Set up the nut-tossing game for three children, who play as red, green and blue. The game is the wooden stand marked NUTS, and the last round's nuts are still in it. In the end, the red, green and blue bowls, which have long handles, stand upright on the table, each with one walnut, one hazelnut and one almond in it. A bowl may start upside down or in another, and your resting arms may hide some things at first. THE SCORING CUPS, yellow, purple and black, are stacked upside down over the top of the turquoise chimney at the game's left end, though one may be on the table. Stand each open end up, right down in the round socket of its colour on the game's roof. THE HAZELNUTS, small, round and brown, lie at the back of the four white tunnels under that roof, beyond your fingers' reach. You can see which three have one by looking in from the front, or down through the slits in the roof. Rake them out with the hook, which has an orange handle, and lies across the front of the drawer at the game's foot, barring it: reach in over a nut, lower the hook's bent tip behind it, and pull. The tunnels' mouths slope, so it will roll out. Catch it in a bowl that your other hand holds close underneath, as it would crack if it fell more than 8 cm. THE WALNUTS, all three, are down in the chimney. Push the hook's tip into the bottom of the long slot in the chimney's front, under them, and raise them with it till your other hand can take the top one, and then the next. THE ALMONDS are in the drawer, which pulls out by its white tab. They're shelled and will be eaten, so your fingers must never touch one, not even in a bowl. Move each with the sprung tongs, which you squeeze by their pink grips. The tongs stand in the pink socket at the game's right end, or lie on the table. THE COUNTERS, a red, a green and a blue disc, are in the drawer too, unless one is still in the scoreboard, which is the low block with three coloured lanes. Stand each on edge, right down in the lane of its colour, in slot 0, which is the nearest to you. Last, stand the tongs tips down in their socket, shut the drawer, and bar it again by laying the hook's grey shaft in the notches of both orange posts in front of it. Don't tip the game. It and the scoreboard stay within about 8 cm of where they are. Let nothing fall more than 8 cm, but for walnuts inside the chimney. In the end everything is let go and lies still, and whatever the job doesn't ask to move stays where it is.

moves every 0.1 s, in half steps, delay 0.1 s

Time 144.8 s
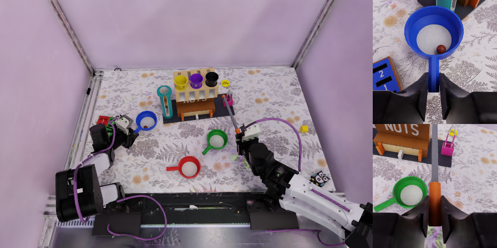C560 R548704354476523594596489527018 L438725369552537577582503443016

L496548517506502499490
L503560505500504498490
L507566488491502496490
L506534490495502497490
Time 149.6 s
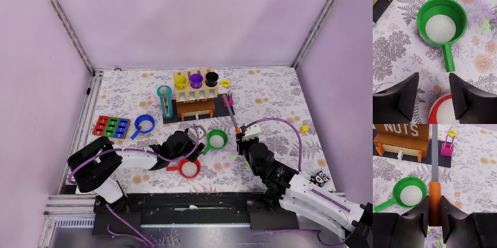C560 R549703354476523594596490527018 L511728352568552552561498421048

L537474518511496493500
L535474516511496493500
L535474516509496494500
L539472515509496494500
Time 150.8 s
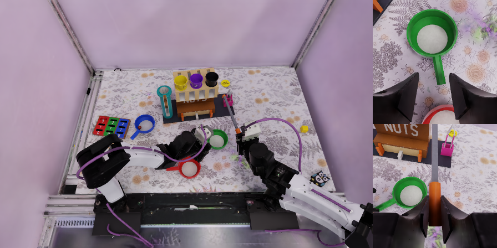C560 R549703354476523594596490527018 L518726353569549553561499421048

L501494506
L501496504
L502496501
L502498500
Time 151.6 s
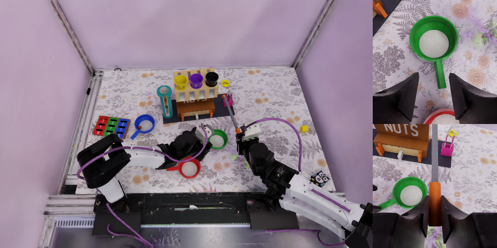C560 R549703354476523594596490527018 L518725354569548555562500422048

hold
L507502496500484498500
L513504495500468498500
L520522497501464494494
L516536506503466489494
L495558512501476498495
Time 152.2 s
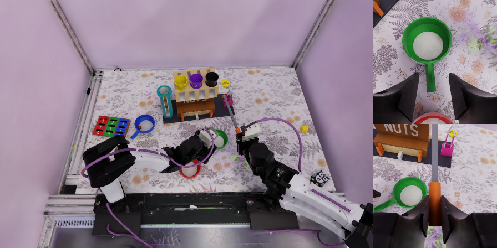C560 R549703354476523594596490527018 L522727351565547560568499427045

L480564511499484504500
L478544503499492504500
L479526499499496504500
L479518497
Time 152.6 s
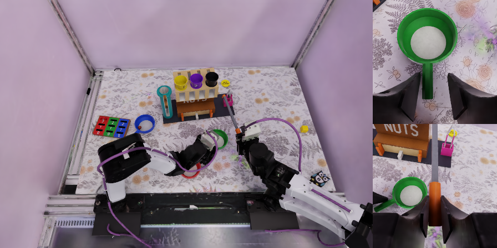C560 R549703354476523594596490527018 L523734352561547564573498431043

L476518496499496506460
L474520496499496506460
L474520494499496506471
L478520493498498507485
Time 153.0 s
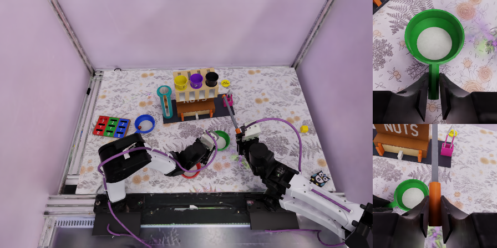C560 R549703354476523594596490527018 L523734352561545565573498432016

L480518495498498507485
L482518494496498509485
L478502493495498512490
L475484490494500516490
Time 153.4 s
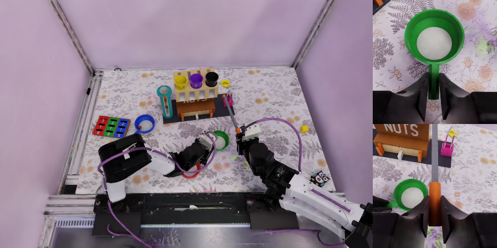C560 R549703354476523594596490527018 L522734352561545565574498432016

L480456493495500512490
L491430498499500504490
L505434503
L519440510504500493490
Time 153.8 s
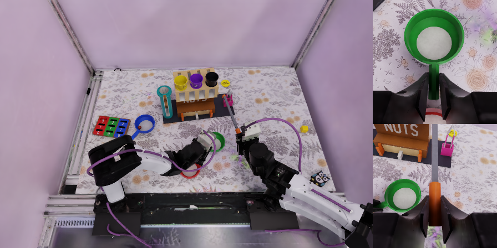C560 R549703354476523594596490527018 L517732350557552564574502433016

L528446514505500488490
L532446515507502486490
L535444516506502484490
L535444516506502484490
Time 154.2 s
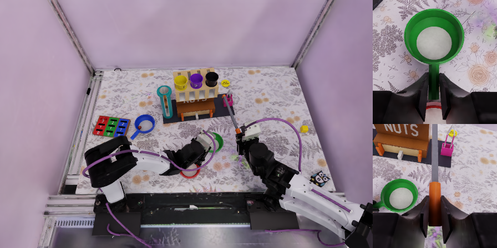C560 R549703354476523594596490527018 L516732350555554563574503433016

L532446515506502484490
L525456510507502486490
L514476505504502491490
L507492502
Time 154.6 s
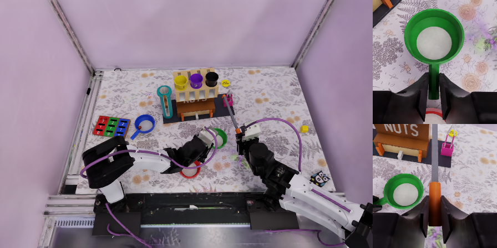C560 R549703354476523594596490527018 L520725351558549565574500433016

L504498501
L504498501
hold
hold
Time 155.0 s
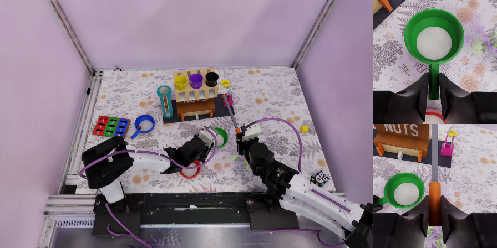C560 R549703354476523594596490527018 L520725351559548565574499433016

hold
L498506500
L496506501
L496506501
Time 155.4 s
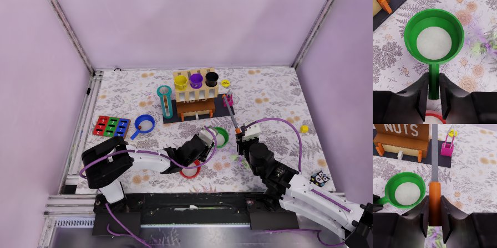C560 R549703354476523594596490527018 L521724352560547565574499432016

L496508499
L498508499
L498508499
L498506499
R479494499499502506490 L477500516499512506490
R456488498497504513490 L455492536499524506490
R446484499496506517490 L445488544500530508490
R435482497494502518490 L434482543498534507490
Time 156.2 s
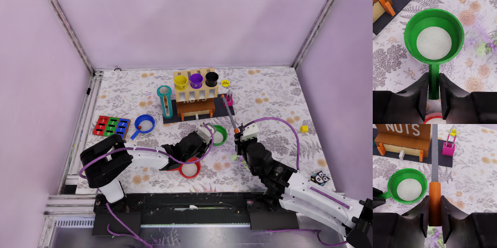C560 R544703354475525593596491528018 L515723359561548563572500430016

R435480497496502516490 L441484527496540507490
R435482495495498514490 L444494516492542508490
R440482498497498511490 L448492521491538506490
R451488502496500509490 L455482525492536502490
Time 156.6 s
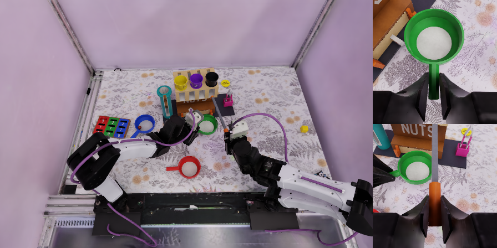C560 R534702353472528592595494531018 L505720369567549555563501422016

R458492504496502507490 L463466534495534497490
R468488504498504509490 L481460525499528494490
R476488510499504506490 L500462527499522494490
R482492513499504502490 L515476521497518497490
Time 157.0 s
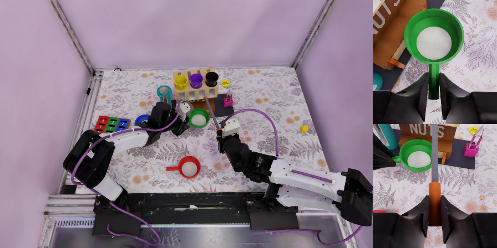C560 R529702354472530591595495531018 L498716376571548550558500418016

R485492516 L519482526495514497490
R487492515500506502490 L513492530494510499490
R492496510 L508500523492506502490
R498498507 L506502515492506502490
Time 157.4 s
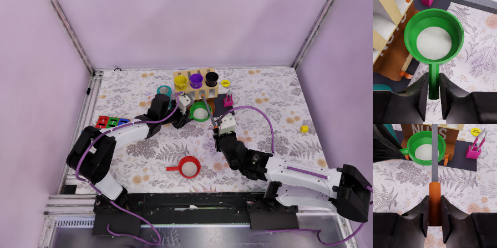C560 R526701355473532591595494530018 L500712383574546548554501416016

R499496506 L507502511494506499490
R501494506 L506500509494504499490
R501494506 L507502511494504499490
R501494504 L509498512494504499490
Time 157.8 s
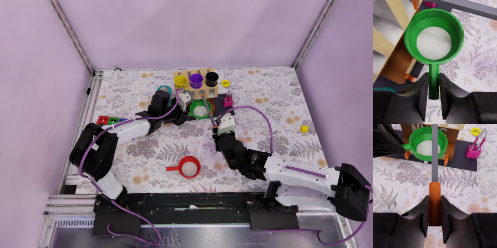C560 R526701355473531591595495530018 L500712386574546548554501416016

R501496504 L507498513494504499490
L505500505494504499490
L506504499494504499490
L504506493494504499490
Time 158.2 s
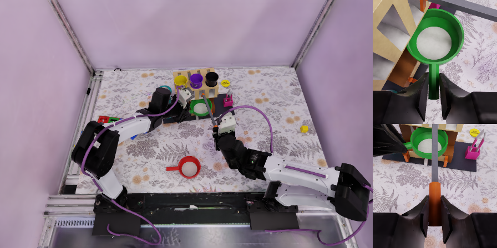C560 R526700356474530592596496528018 L500711388574546549555501416016

L506506492494504499490
L506506492494506499490
L506506492494506499490
L505506495494504501490
L503502497
hold
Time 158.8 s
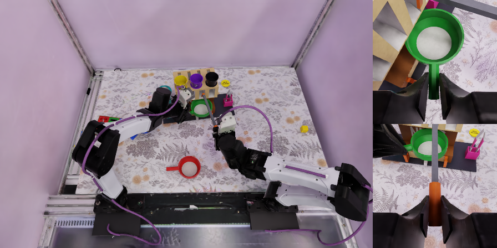C560 R526700356474530592596496528018 L501712387575547547553499415016

hold
hold
hold
hold
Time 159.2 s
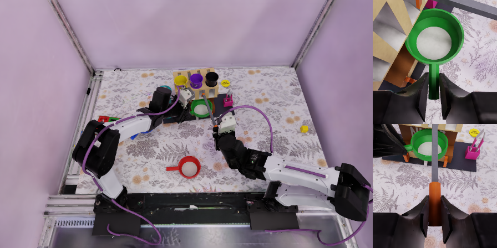C560 R526700356474530592596496528018 L501712387575548546553498415016

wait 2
R497502505
R492500510497500497490
R492500510
R490496511498500499490
R492500508498500499490
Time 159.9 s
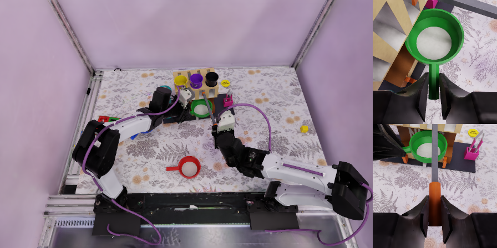C560 R526700358476531592596496527018 L501712387575548546553499415016

R493504506
R492502508497500497490
R490500511
R492498508
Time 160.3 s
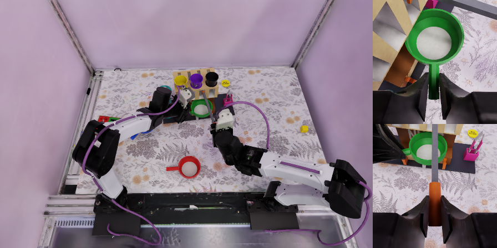C560 R525699360477531592597495525018 L501712387575548546553499415016

R495502503
R496504499
R495502497
R495502497
R495502497
R495502497
R497504497
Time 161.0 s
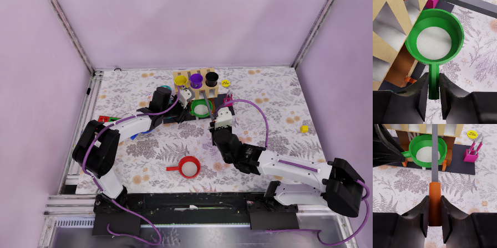C560 R525699360478531592597495525018 L501712387575548546553499415016

R498504499
hold
hold
hold
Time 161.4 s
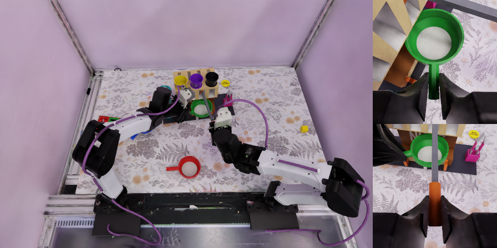C560 R524700360477532592596495526018 L501712387575548546553499415016

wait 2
R496496516500504498490
R491492531500508498490
R484488545500512498490
R483486549500512498490
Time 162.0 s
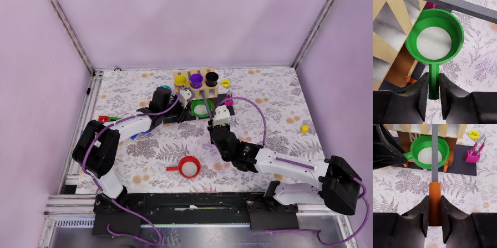C560 R522699364479533592597494524018 L501712387575548546553499415016

R483488549500512498490
R485488549500512498490
R487492548500512498490
R487496548500510498490
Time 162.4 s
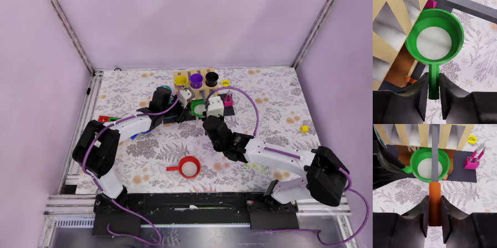C560 R519697371484534593598494520018 L501712387575548546553499415016

R489498548500510498490
R489498546500510500490
R491500537500508498490
R493504529500506498490
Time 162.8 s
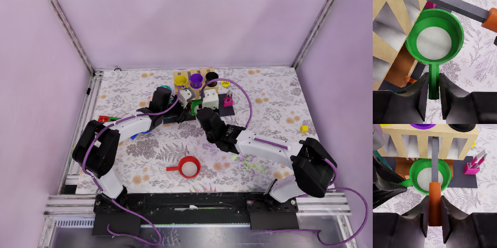C560 R516697378488535593599493515018 L501712387575548546553499415016

R498516517499504496490
R502524510497504495490
R503520505
R505510503
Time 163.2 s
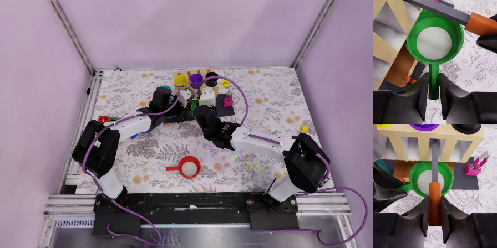C560 R515700381490536593599491514018 L501712387575548546553499415016

R507502496
R511500487502500500490
R515502478
R521502468502498500490
R527504458502496500490
R525502453
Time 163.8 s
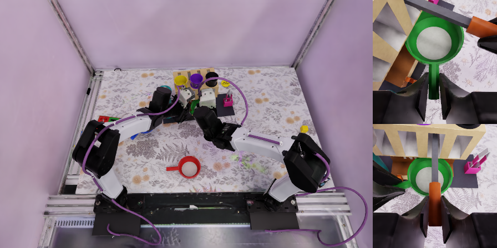C560 R517701379490537592598490514018 L501712387575548546553499415016

R523502449502494501490
R523506449502492501490
R527510450502494500490
R525510451502494500490
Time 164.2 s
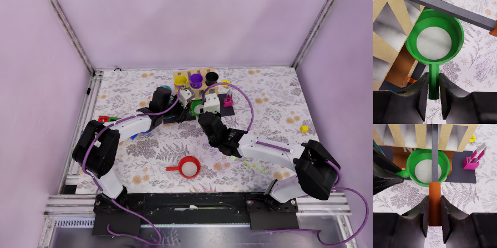C560 R520701373487536592598491518018 L501712387575548546553499415016

R521508452502492501490
R523512451502492501490
R527514452502492500490
R525514453502492501490
